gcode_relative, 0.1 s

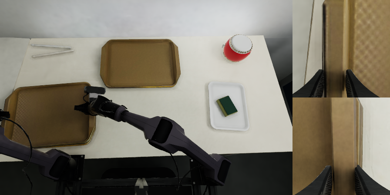R 256 235 73, 22 40 -89, 12 -92 -39, 25. L 208 644 63, 26 -12 -96, 11 -98 15, 27. Camera -12 -13 942, 36 -1 -93, 3 -100 2

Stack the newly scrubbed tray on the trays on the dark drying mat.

T1 G91 G1 X0.0 Y0.0 Z0.0 A0.0 B0.0 C0.0 S0.0
T2 G91 G1 X0.0 Y0.0 Z0.0 A0.0 B0.0 C0.0 S0.0
